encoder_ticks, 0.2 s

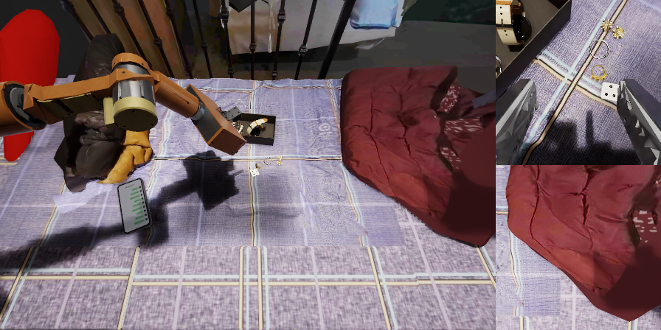R joints 158 -68 -64 -115 15 127 -4, 428 -460 327, 28 0 -96, 2 -100 1, 84. L joints 3 74 -24 -81 -38 55 -18, 470 27 158, 20 -49 -85, -84 -53 10, 36. Camera 170 2 586, 45 0 -89, 0 -100 0
3845,1272,1323,738,2222,3489,2001,84,2085,2885,1774,1129,1611,2678,1844,36

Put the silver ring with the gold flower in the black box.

3846,1275,1325,739,2224,3490,2000,84,2078,2920,1764,1205,1573,2656,1935,37
